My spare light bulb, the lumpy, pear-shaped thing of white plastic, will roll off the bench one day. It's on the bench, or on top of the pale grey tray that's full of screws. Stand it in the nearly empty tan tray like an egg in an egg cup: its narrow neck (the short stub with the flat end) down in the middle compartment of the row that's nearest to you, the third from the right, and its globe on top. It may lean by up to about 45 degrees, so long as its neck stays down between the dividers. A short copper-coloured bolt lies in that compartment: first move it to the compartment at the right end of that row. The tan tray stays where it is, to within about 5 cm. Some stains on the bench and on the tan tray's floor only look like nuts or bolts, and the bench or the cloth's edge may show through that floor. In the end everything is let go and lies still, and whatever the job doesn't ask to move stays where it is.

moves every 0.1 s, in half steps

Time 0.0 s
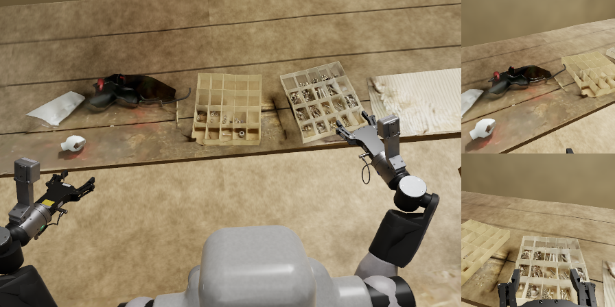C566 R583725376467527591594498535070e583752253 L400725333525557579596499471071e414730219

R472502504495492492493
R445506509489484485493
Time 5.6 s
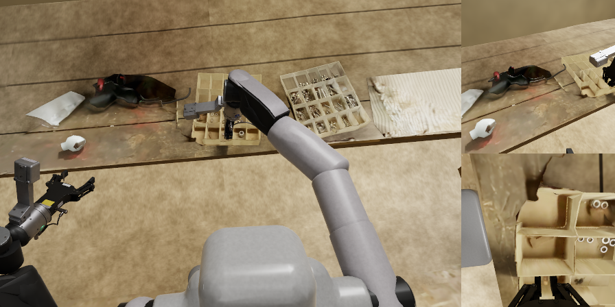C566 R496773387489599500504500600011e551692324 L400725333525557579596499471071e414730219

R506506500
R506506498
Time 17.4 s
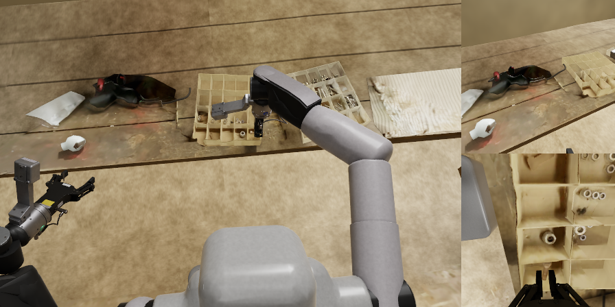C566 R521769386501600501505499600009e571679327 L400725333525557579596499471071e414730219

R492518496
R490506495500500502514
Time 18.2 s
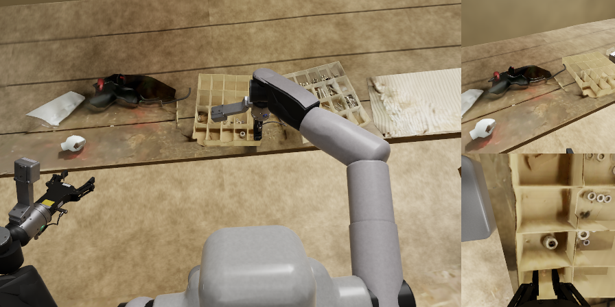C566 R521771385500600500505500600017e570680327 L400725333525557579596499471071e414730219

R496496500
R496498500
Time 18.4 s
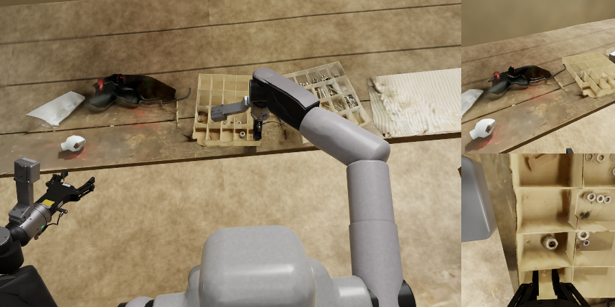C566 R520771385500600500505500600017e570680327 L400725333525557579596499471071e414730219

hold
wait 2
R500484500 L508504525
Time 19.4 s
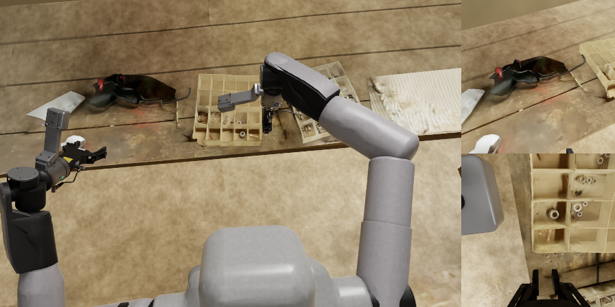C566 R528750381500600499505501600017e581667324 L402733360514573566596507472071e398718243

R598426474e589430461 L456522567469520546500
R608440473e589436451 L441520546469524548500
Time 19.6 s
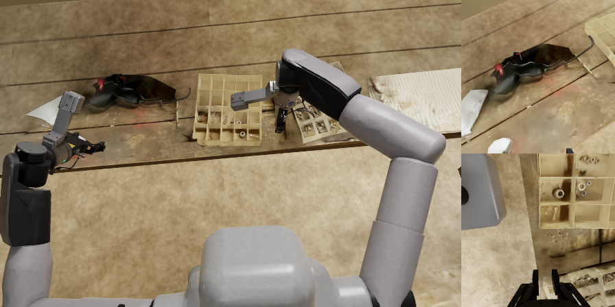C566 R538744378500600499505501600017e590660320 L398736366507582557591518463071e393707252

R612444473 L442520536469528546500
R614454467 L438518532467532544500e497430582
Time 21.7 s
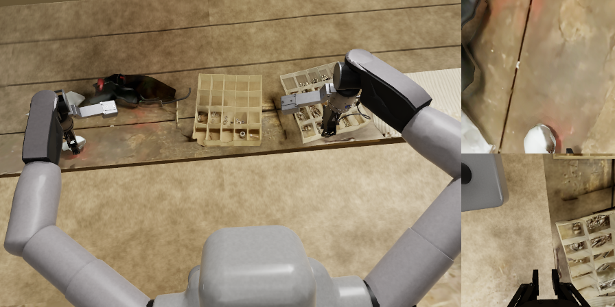C566 R566734369500600500505500600017e611651305 L374762377478597512536520409071e402685289

L486544505
L490542505
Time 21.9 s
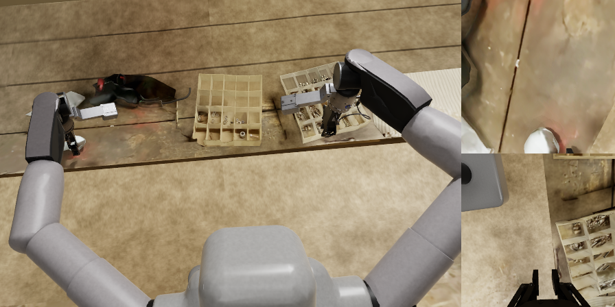C566 R566734369500600500505500600017e611651305 L373765378477597512535520409071e403686290

L494536502
L496528502
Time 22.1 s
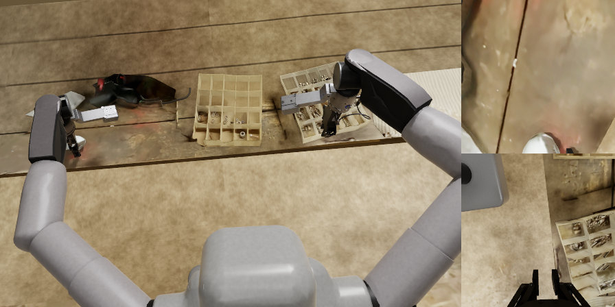C566 R566734369500600500505500600017e611651305 L372769378477597512535520409071e404687291

L498516502500502500460
L500508500500502500460
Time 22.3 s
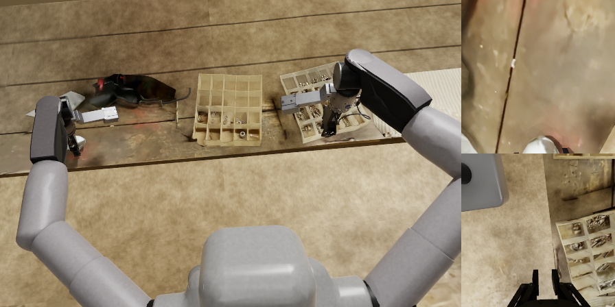C566 R566734369500600500505500600017e611651305 L372770378477597512535520408055e405688292

L500502500500500500460
L500502500500500500460
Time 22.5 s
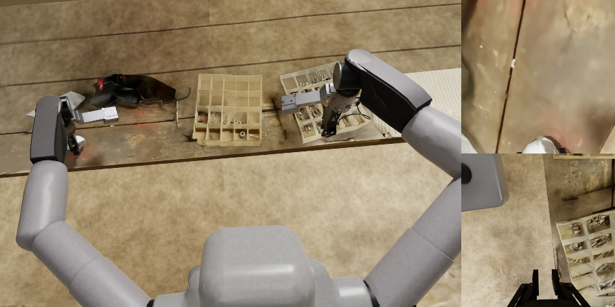C566 R566734369500600500505500600017e611651305 L372770378477597512535520408051e405688292

L500502500500500500460
L500502500500500500460
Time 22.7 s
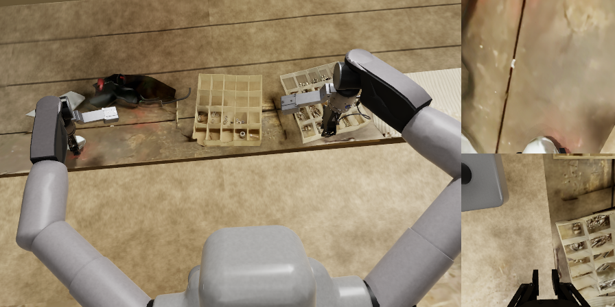C566 R566734369500600500505500600017e611651305 L372770378477597512535520408051e405688292

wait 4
L500478500
L500458500
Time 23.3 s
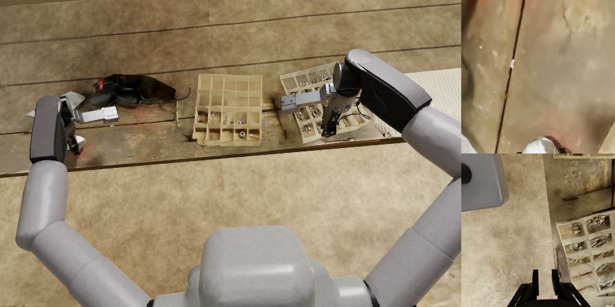C566 R566734369500600500505500600017e611651305 L372768378477597512535519408051e404687291

L544436507515492487490
L589428512530482474490
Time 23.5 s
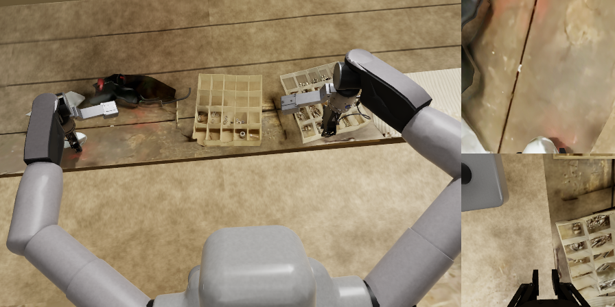C566 R566734369500600500505500600017e611651305 L378763378482597517541523412051e401685287

L619438513536482468490
L627452512538482468490
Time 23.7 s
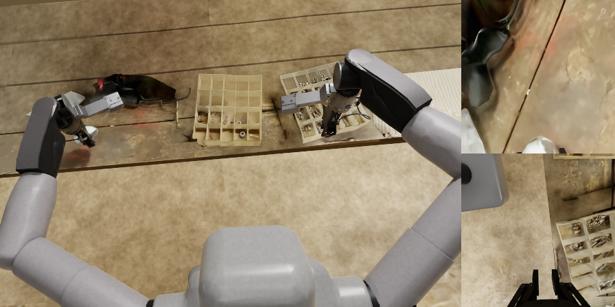C566 R566734369500600500505500600017e611651305 L390757380492595529550529419051e396685280

L634468506534484468490
L632474504532484470490
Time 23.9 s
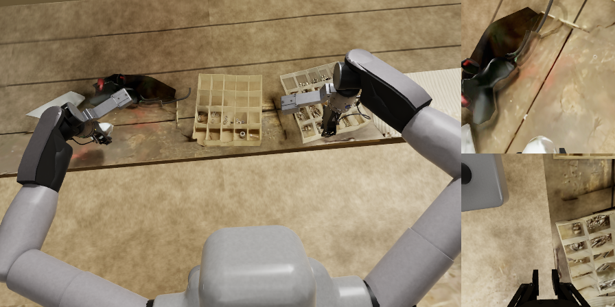C566 R566734369500600500505500600017e611651305 L403754381500591541559533426051e393687274

L634476506532484470490
L634480504532484470490
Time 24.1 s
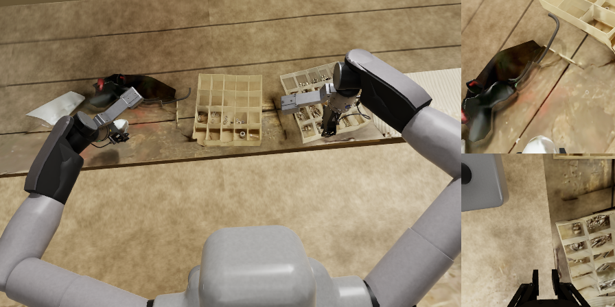C566 R566734369500600500505500600017e611651305 L417751383507585552568534435051e392690270

L636484505530484472490
L636488503530486472490e509568485
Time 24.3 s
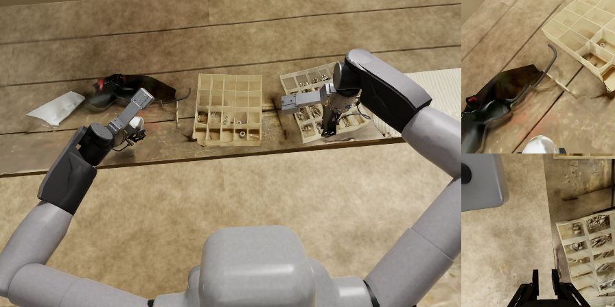C566 R566734369500600500505500600017e611651305 L429749384510578562575535444051e393695268

L640488503530486472490e519582491
L644494501530486468490
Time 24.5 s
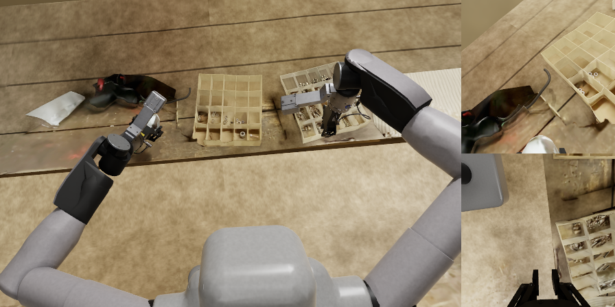C566 R566734369500600500505500600017e611651305 L442748385513569572582533453051e395703268

L646494503530486468490
L644496503532484468490
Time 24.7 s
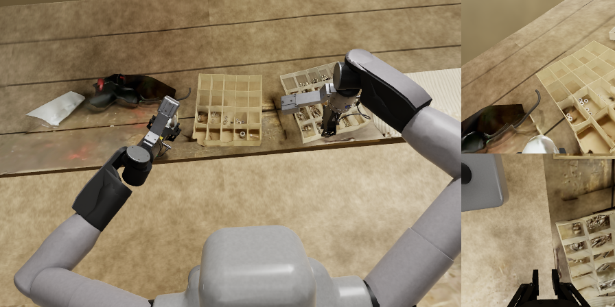C566 R566734369500600500505500600017e611651305 L456746386515558580588529463051e399712269

L648496503532484466490
L648500501532484464490e594616510
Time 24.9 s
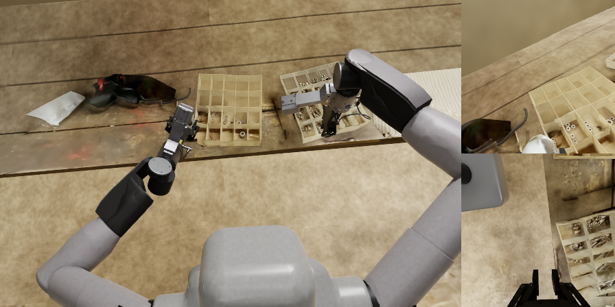C566 R566734369500600500505500600017e611651305 L469745388515545588593523472051e406722270

L646502503536482462490e614620505
L644512503537480460490
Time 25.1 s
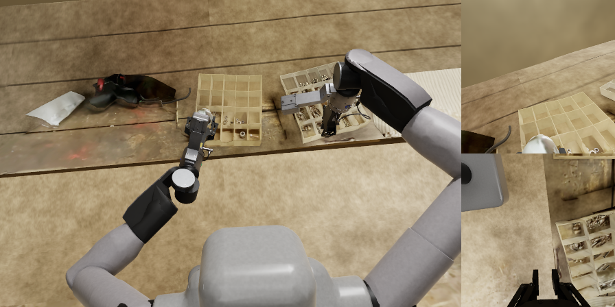C566 R566734369500600500505500600017e611651305 L483744389513529595597514482051e417733271

L614526499530484466490
L588532500526488472490
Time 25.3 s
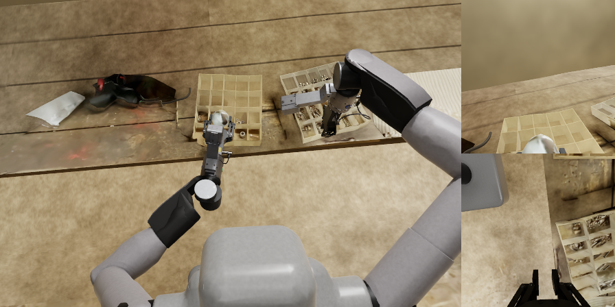C566 R566734369500600500505500600017e611651305 L493746389510517598599504489051e427740271

L540522501513492485490
L518512499e524514494
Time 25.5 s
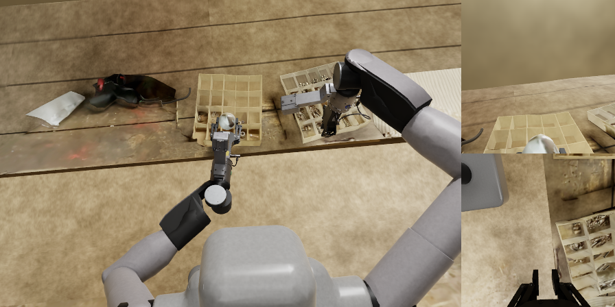C566 R566734369500600500505500600017e611651305 L497749388509514599600500491051e432743270

L500496502e506506494
L500496502
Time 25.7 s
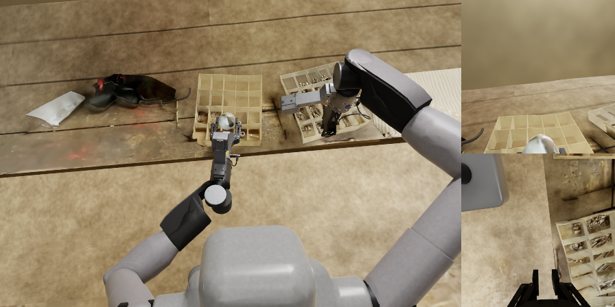C566 R566734369500600500505500600017e611651305 L497749388509514599600499491051e433743270

L502496502
L502494502
L502494502
L500496502
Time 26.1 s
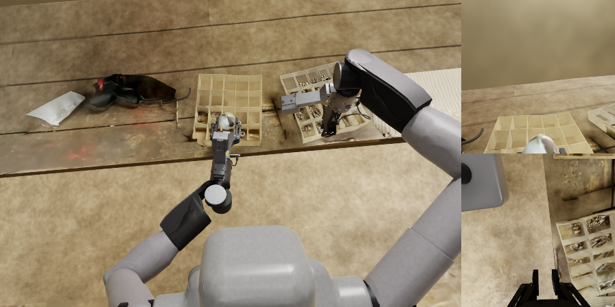C566 R566734369500600500505500600017e611651305 L497749388509514599600500491051e433743270

hold
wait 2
L500516498
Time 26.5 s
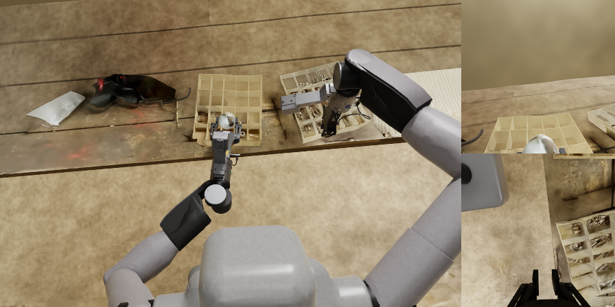C566 R566734369500600500505500600017e611651305 L497749389509513599600500491051e433743270

L500532496
L500542494
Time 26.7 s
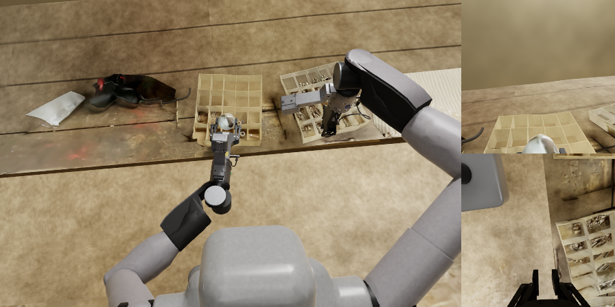C566 R566734369500600500505500600017e611651305 L496752389509513599600499491051e433743269

L502540494
L502530496
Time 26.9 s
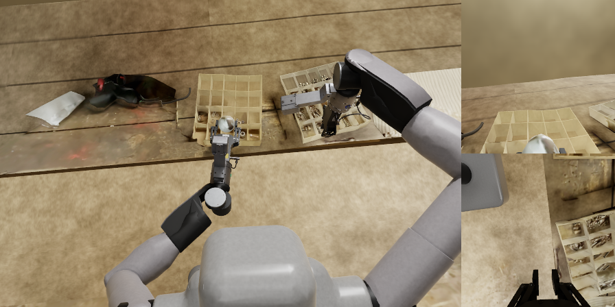C566 R566734369500600500505500600017e611651305 L496755388509513599600500491051e433744269

L502528496
L502520496
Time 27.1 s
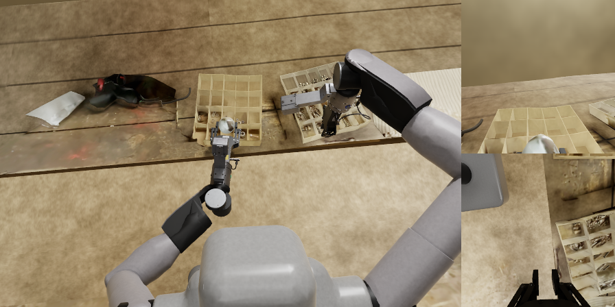C566 R566734369500600500505500600017e611651305 L496757388509513599600500491051e433744268

L502518496
L502510498
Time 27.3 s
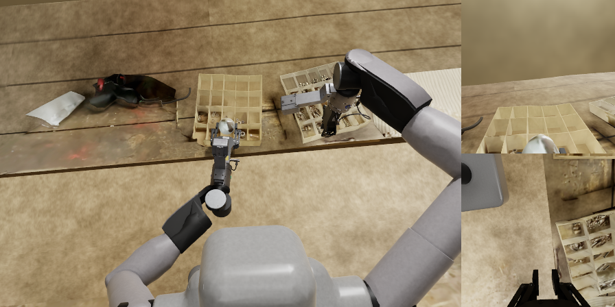C566 R566734369500600500505500600017e611651305 L496758388509513599600500491051e434744268

L502508498
L502506498
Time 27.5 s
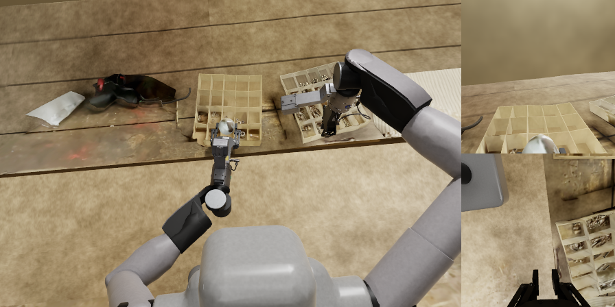C566 R566734369500600500505500600017e611651305 L496758388509513599600500491051e434744268

L502504498
L502504498
L502504496
L502504498
hold
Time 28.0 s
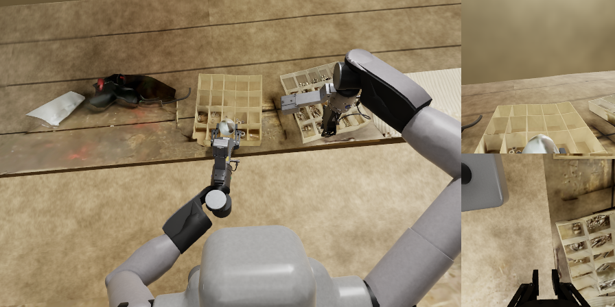C566 R566734369500600500505500600017e611651305 L497758388509513599600500491051e434744268

hold
L500504500
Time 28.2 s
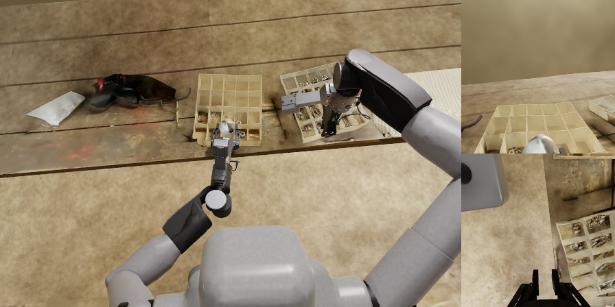C566 R566734369500600500505500600017e611651305 L497759388509513599600500491051e434744268

L500508500
L500506500
